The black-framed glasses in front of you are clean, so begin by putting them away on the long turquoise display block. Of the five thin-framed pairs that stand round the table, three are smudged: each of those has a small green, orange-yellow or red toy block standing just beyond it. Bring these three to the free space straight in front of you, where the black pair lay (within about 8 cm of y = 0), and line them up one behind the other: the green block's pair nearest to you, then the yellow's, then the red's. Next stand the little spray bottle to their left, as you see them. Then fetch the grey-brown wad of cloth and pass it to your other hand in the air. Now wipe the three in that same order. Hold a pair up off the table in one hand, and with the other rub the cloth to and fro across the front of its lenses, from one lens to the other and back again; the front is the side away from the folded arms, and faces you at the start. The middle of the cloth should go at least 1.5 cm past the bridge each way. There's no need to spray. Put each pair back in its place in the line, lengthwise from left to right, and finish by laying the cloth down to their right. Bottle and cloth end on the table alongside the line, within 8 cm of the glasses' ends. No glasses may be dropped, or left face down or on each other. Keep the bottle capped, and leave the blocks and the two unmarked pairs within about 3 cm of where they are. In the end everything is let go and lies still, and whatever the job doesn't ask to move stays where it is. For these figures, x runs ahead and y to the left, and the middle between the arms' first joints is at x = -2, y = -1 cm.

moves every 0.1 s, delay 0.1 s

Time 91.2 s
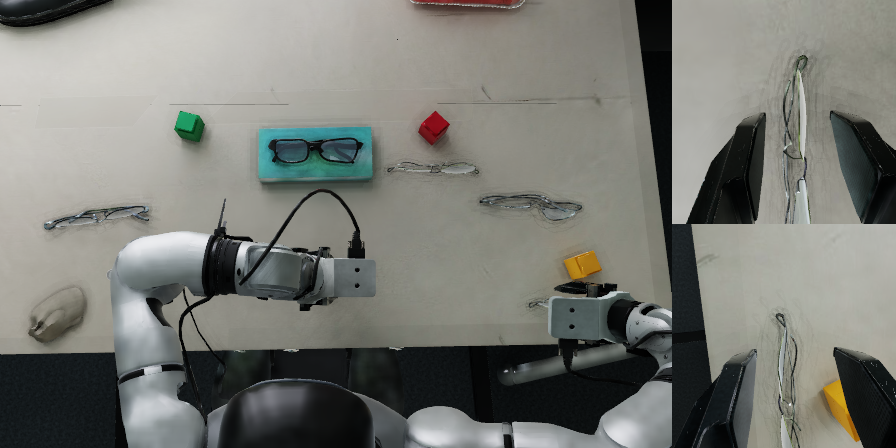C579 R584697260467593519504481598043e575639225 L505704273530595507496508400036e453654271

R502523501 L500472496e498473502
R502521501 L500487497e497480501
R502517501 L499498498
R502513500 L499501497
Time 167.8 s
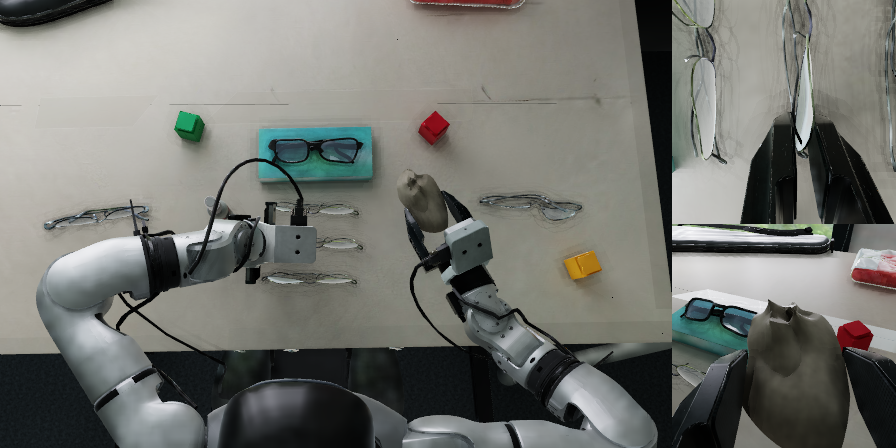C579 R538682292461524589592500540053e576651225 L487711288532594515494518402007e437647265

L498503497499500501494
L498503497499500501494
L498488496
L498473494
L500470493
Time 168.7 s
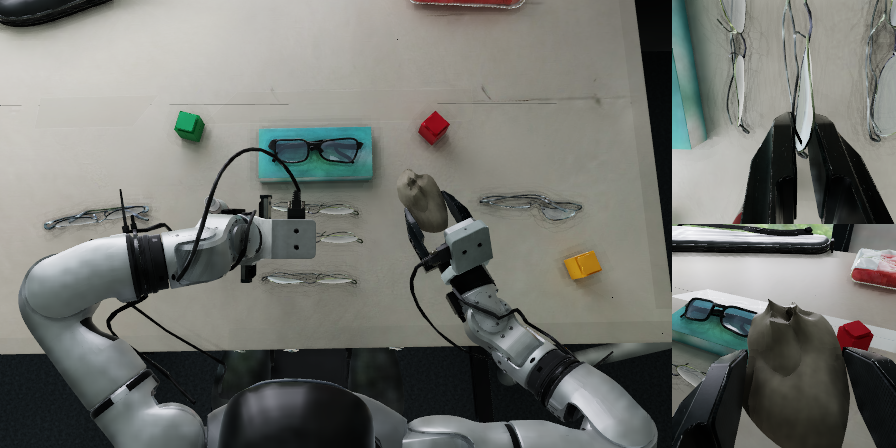C579 R538682292461524589592500540052e576651225 L486698288529594517498518402007e437640265

L512481532501480499494
L512482534502478499494
L512482536502477499494
L512482535502477499494
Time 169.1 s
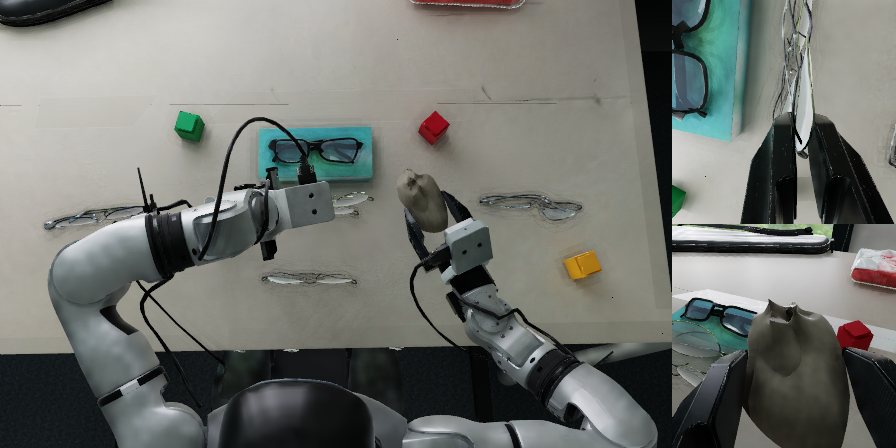C579 R538682292461524589592500540052e576652225 L491693299523594525522520405007e445640269

R487501500 L507486524502485499494
R476502501 L503491512501493498494
R471502500 L501494504
R483503499 L502494502
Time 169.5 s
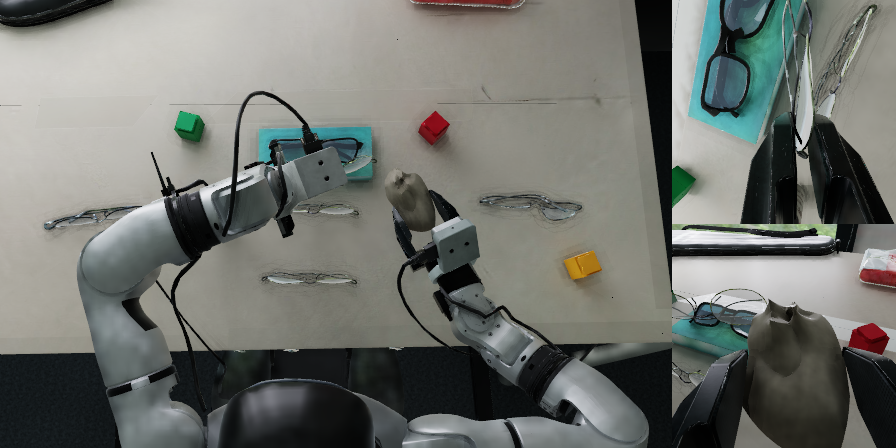C579 R531682292460523589592502540052e575656226 L493691304519594528534520408007e450640271

R486503499 L502494502
R486501500 L503494502
R484500499 L503495502
R488501499 L502497501
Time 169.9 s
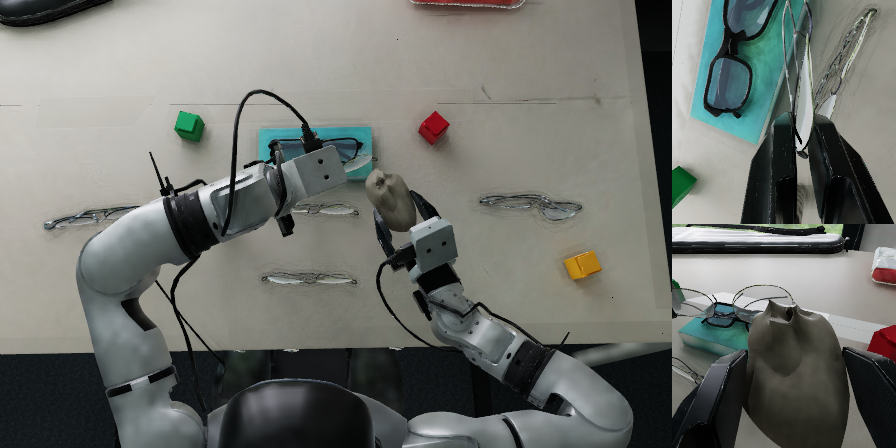C579 R527683292461524589592501540052e574660228 L493690305520594529534521408007e450640271

R490500499
R491500500
R490499500
R490499500
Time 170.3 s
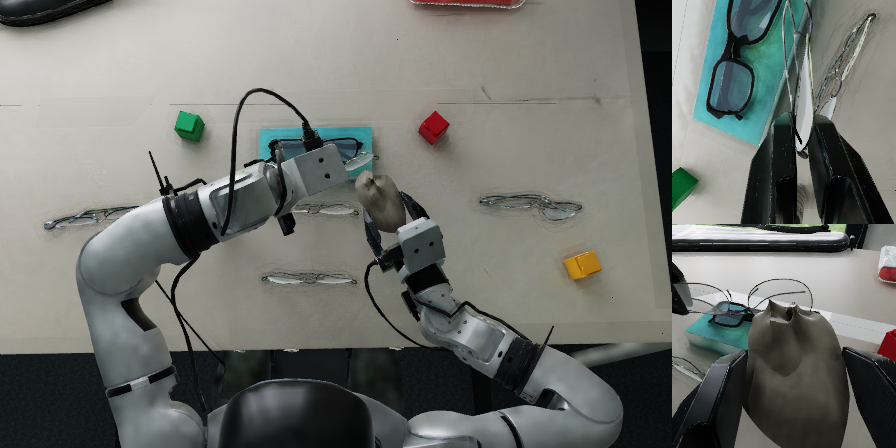C579 R523684292461524589592501540052e573663230 L493690305521593529535521408007e450639271

R491499499
R495499499 Le501495499
R497498500 Le501495499
R498497500 L498502500
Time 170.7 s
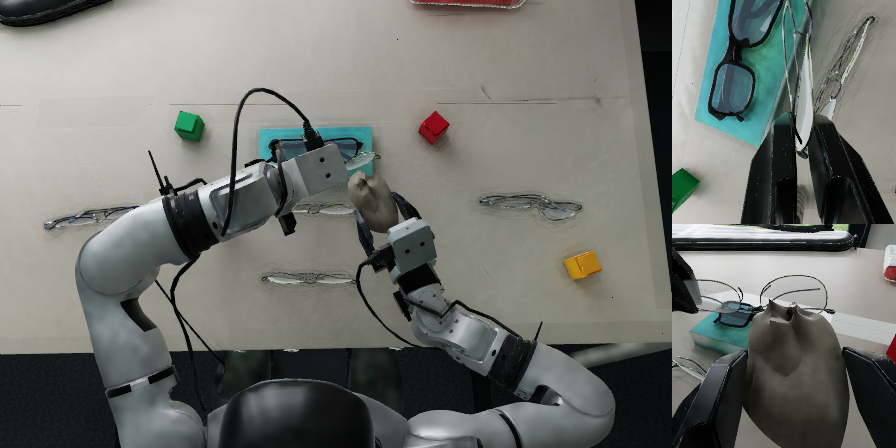C579 R522684292461525589592501540052e572664231 L494689305522593529534521408007e450639271

R498497500 L497503500
R498498500 L498502500
R498498500 L499502500
R499498500
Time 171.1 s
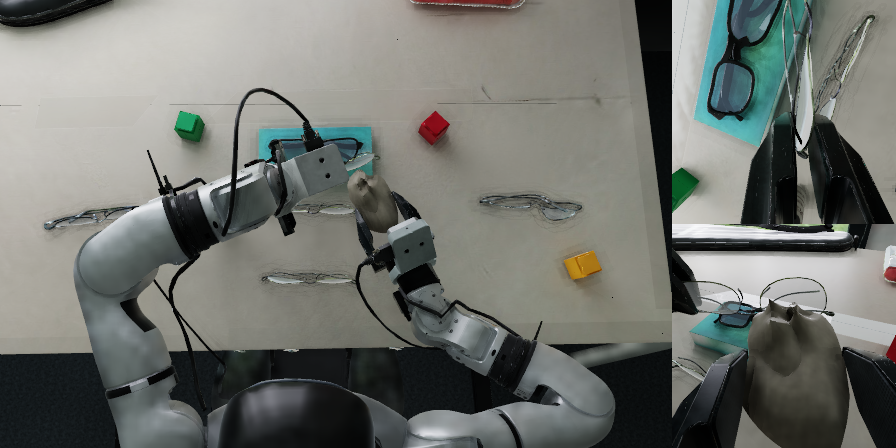C579 R521684292461525589591501540052e572664231 L493689305521593529534521408007e450638271

hold
hold
hold
R497499506
R495499512
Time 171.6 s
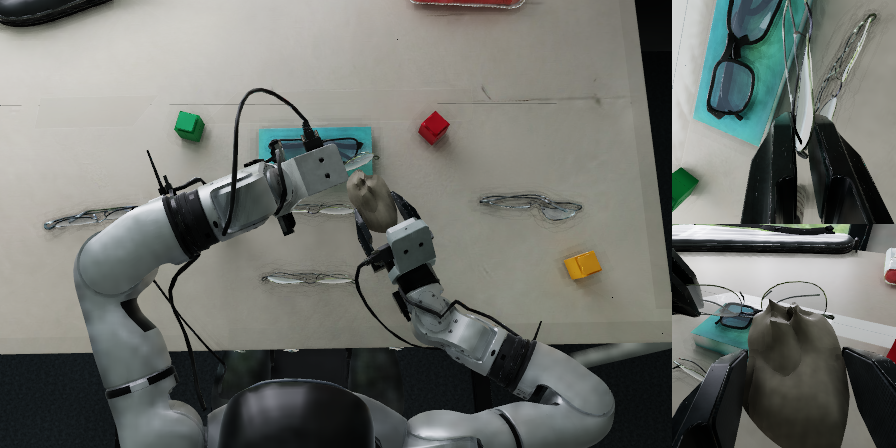C579 R521683293460524589591500541052e572665232 L493690305521593529535521408007e450638271

R496502512
R498505509
R500505505
R501505503 L501499498
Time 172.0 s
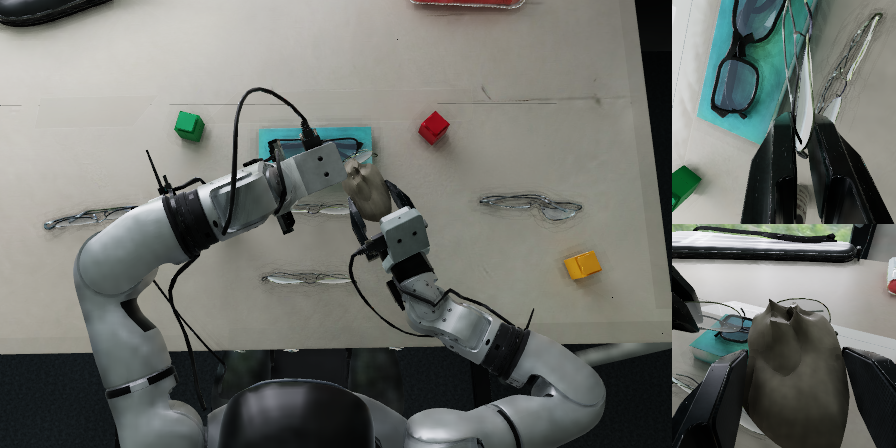C579 R519682296459522589591500542052e570667235 L492690306520593530536522409007e450638271

R488504495 L502499498
R475504488 L502499498
R474503487 L503499499
R471502485 L505499498
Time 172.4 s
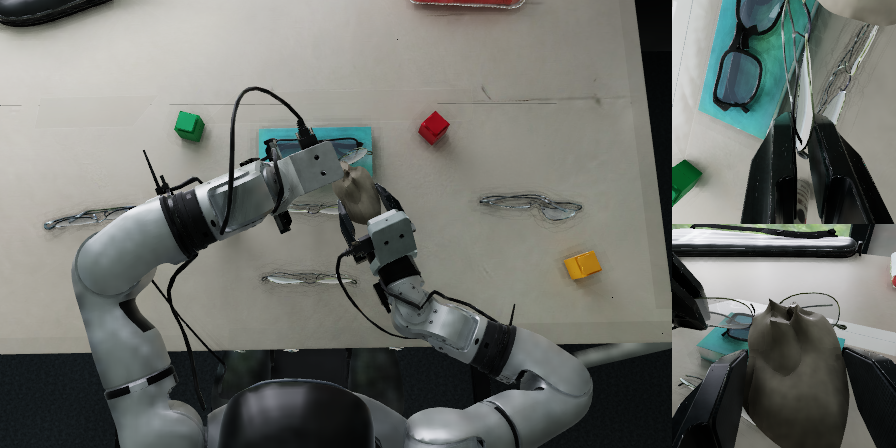C579 R514683294462524589592500539052e568670237 L491689306519593530536522409007e450638270

R467500484 L505499498
R470500485 L504500498
R483500491 L505500498
R493499496 L505500497
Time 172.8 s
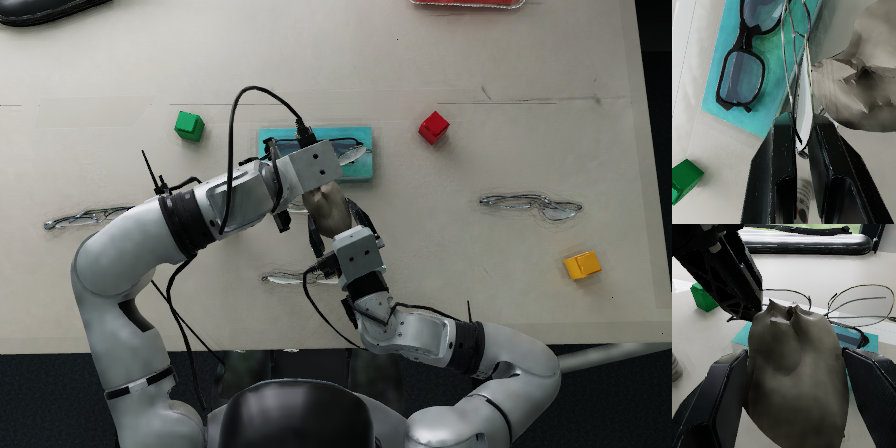C579 R505684290463524590592499538052e563675240 L491689306519593531537522410007e450638270

R508499503 L504500498
R521499510500497501490 L504499498
R525498513 L503500498
R531497518
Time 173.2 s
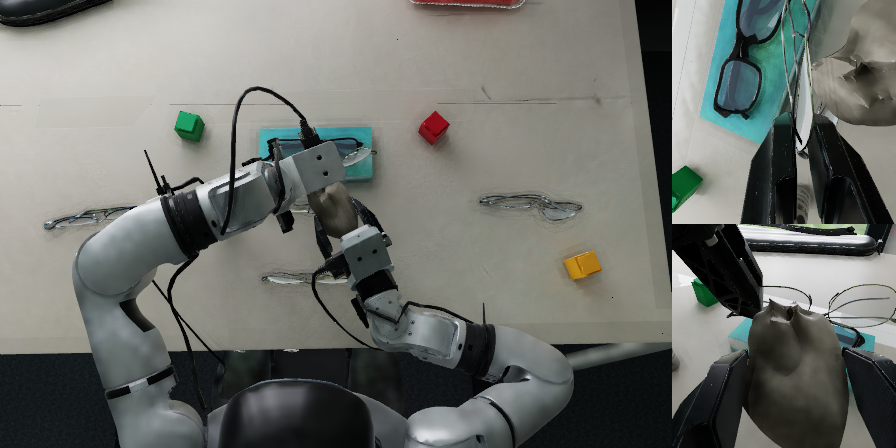C579 R510685291459526587590499543051e567672238 L493689306521593531535522409007e450638271

R535495521501502503487 L499501498
R534495520501502502488 L499501498
R519495513501502502488 L498501498
R508495507501502502488 L497501499
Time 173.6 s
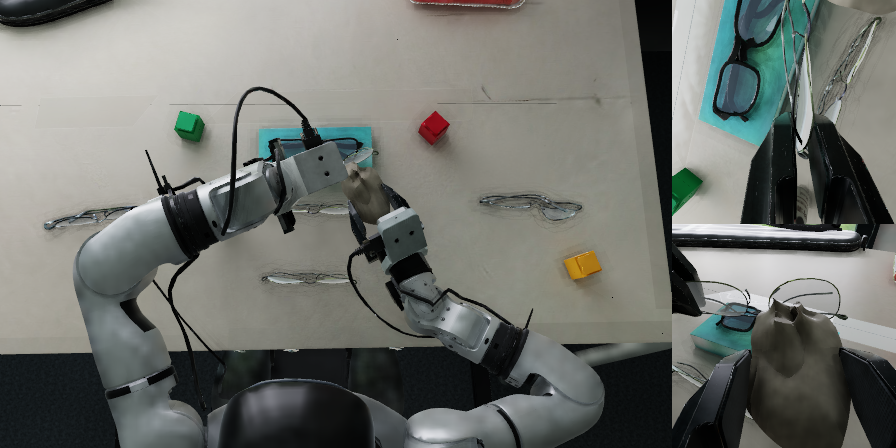C579 R519685296459526588591499543049e571667235 L493689306521593531535522409007e450638271

R490496498 L498501499
R476495491
R471496488
R466496484 L502500500
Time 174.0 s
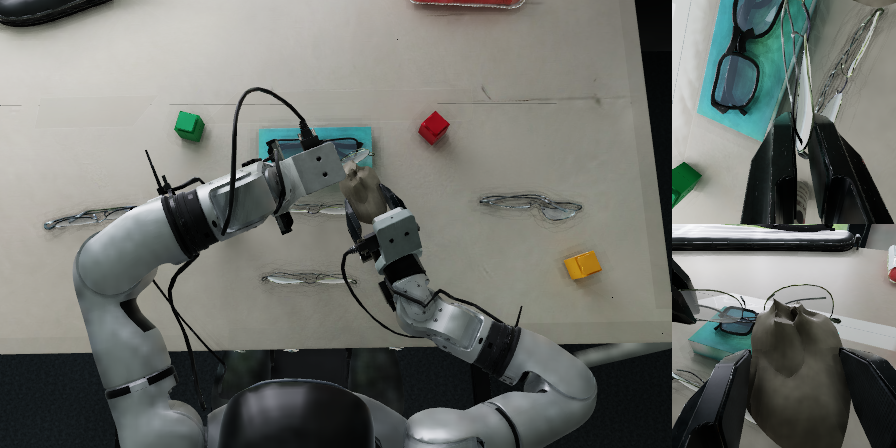C579 R516684295462525589592501539049e569669236 L492689306519593530536522409007e450638271

R465499483 L503499500
R466499483e478524508 L504499500
R480499490e486515503 L505500499
R492498496 L505500499
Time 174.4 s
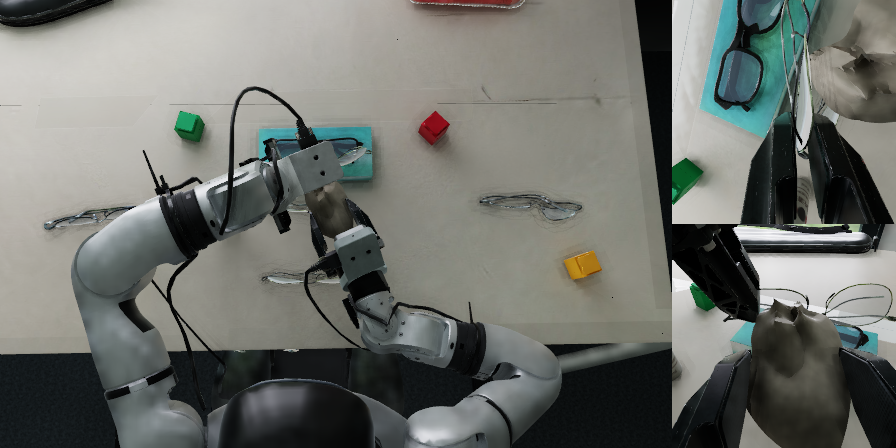C579 R505684290462525589592500539049e563676240 L491689306518594530536522410007e450638270

R509498505 L505499500
R519498510 L505499500
R525498513 L504500500
R518497512
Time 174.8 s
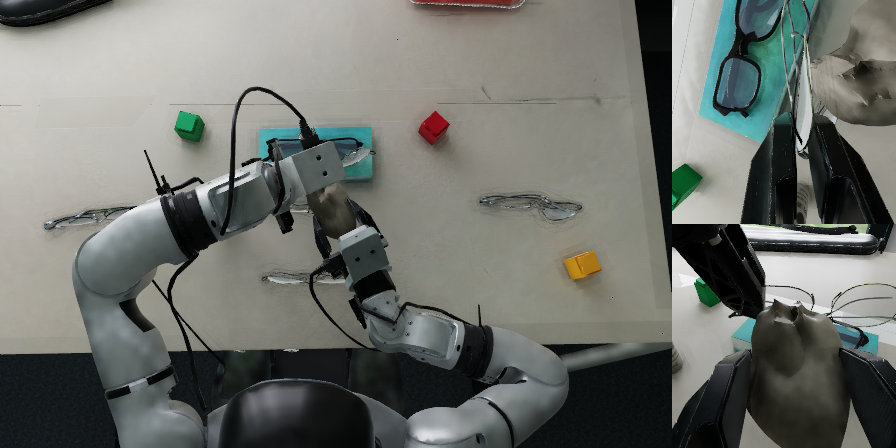C579 R509685291459526588590499543049e565674238 L493689306520593531536522409007e450638271

R515495511
R515496510
R518496511
R515496510
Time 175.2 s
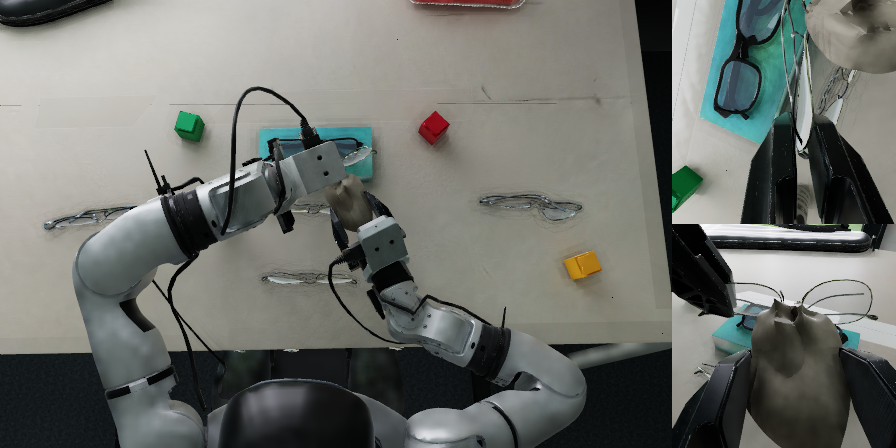C579 R514684294459525588591500542049e568671235 L493689306521593531535522409007e450638271

R512497508
R511497507
R511497507
R511497507
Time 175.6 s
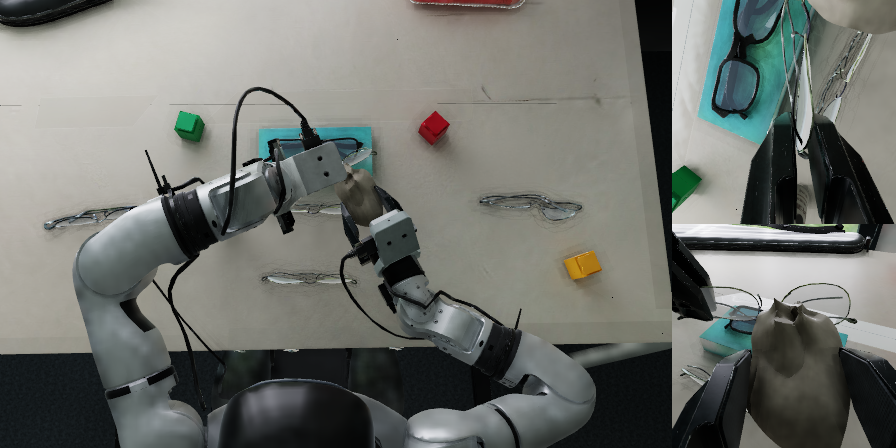C579 R517684295459525588590500543049e570669234 L493689306520593530535522409007e450638271

R511497507
R508497506
R506497505
R504498504
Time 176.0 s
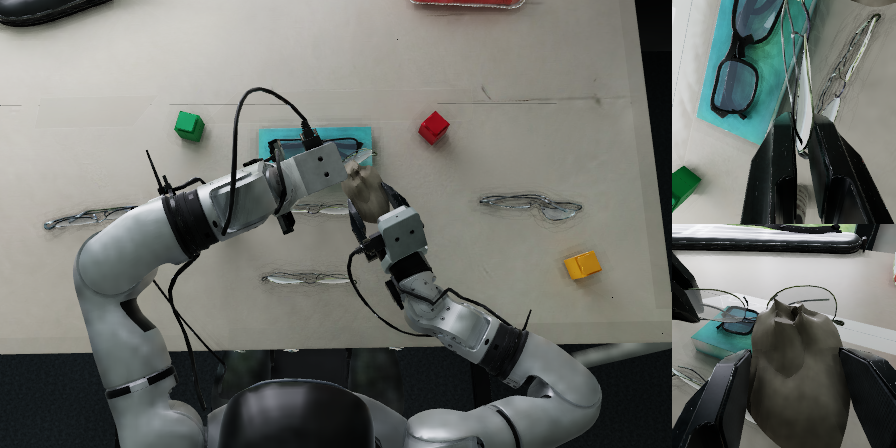C579 R519684296459525588591500542049e570668234 L493689306520593530535522409007e450638271

R504497504
R504497504
R504498503
R504498503
